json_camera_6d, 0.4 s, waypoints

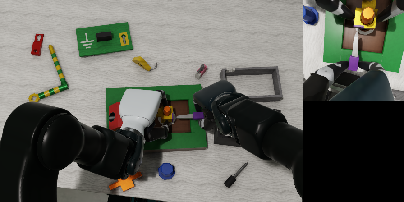R 116 39 978, -16 44 89, -16 -90 41, 15, tips -7 75 198, 0 109 196, -12 80 139, -35 88 135, -57 99 133. L 34 30 976, 51 27 82, 0 -95 31, 32, tips -16 80 183, -7 165 173, 5 111 123, 28 117 119, 51 127 115. Camera 1006, 0 -33 -94
{"right": {"position": [0.116, 0.039, 0.978], "rotation": [-0.975, 0.075, -0.210, -0.158, -0.896, 0.415], "gripper": 0.015, "thumb": [-0.007, 0.075, 0.198], "index": [0.000, 0.109, 0.196], "middle": [-0.012, 0.080, 0.139], "ring": [-0.035, 0.088, 0.135], "little": [-0.057, 0.099, 0.133]}, "left": {"position": [0.034, 0.030, 0.976], "rotation": [-0.861, 0.154, 0.485, 0.004, -0.951, 0.309], "gripper": 0.032, "thumb": [-0.016, 0.080, 0.183], "index": [-0.007, 0.165, 0.173], "middle": [0.005, 0.111, 0.123], "ring": [0.028, 0.117, 0.119], "little": [0.051, 0.127, 0.115]}}

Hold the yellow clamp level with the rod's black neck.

{"right": {"position": [0.116, 0.039, 0.978], "rotation": [-0.975, 0.075, -0.209, -0.157, -0.896, 0.415], "gripper": 0.000, "thumb": [-0.007, 0.075, 0.199], "index": [0.000, 0.109, 0.196], "middle": [-0.012, 0.080, 0.138], "ring": [-0.035, 0.088, 0.135], "little": [-0.057, 0.099, 0.133]}, "left": {"position": [0.035, 0.027, 0.963], "rotation": [-0.859, 0.158, 0.486, 0.001, -0.950, 0.311], "gripper": 0.000, "thumb": [-0.016, 0.080, 0.183], "index": [-0.007, 0.165, 0.173], "middle": [0.005, 0.111, 0.123], "ring": [0.028, 0.117, 0.119], "little": [0.051, 0.127, 0.115]}}
